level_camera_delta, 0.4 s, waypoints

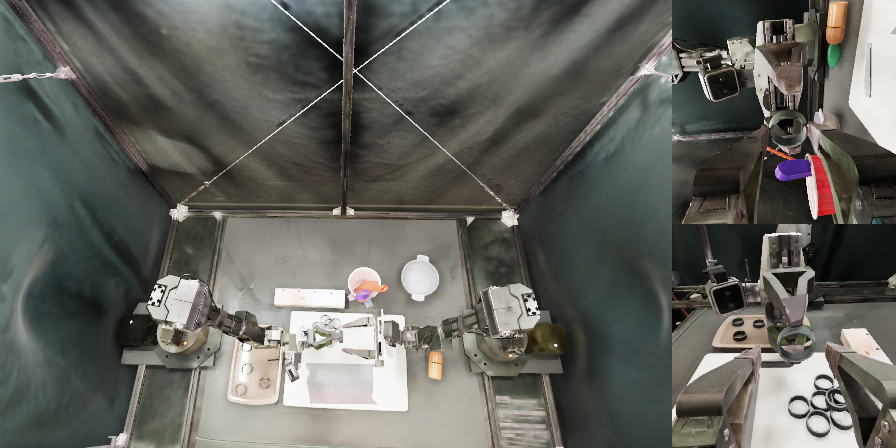R 29 1095 194, -100 2 0, 0 0 100, 53. L 9 1091 196, 100 2 -2, -2 100 1, 31. Camera 1234, 0 89 45, 100 0 0

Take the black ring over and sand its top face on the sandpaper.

R497498502500501502499 L500500500500500500490
